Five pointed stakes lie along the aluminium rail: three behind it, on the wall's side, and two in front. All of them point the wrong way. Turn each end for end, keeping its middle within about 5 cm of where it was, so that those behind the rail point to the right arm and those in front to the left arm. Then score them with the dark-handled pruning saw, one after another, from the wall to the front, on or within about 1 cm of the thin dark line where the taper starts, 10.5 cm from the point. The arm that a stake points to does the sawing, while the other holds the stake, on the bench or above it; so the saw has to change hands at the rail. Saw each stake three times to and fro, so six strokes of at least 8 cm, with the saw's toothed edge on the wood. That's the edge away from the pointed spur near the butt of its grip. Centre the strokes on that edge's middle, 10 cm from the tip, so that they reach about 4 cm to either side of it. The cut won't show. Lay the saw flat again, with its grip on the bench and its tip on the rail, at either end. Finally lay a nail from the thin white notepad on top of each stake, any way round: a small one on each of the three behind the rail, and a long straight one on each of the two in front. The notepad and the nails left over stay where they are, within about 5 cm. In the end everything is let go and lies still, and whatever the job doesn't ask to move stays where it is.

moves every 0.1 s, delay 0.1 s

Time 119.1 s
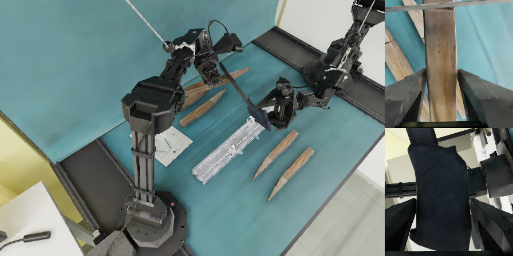C556 R544649370404502474510596473047 L514659410526596508532499405027

R512511489502496498490
R509511493502497498490
R505511497
R504504499
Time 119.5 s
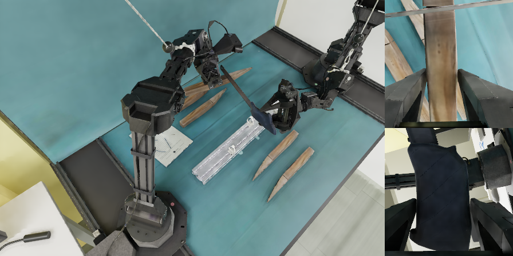C556 R547649367404502471511596473047 L514659410526596508532499405027

R504499499
R504495499
R504493499
R504493499
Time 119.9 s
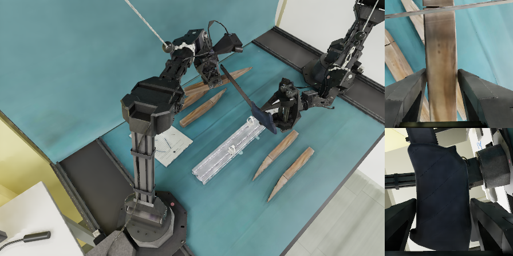C556 R547648367405504470512596474047 L514659410527596508532499405027

R503493498
R503493498
R503493498
R503494497
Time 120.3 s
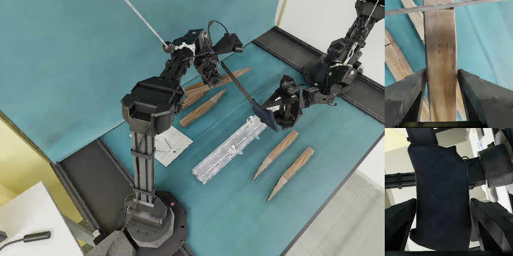C556 R547645368405504470512596475047 L514659410527596508532500405027

R502496497
R502499497
R503500497
R502500497
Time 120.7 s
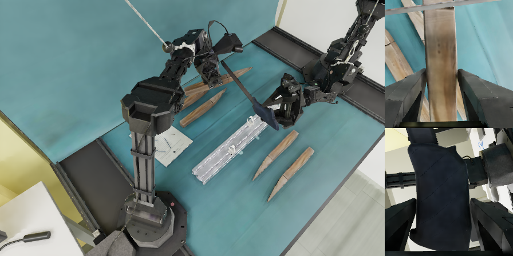C556 R547644368405504470512596475047 L514659410527596508532500405027

R502501497
R502500497
R502500498
hold
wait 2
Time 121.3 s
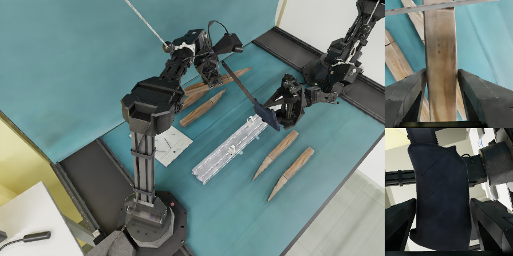C556 R548644367405504470512596475047 L514659410527596508532500405027

hold
R507499503 L501503497499497501490
R514498505 L503507495498494502490
R527498509 L507512491497491504490
R536501513 L511514488497489505490
R539502513 L514514487497489505490
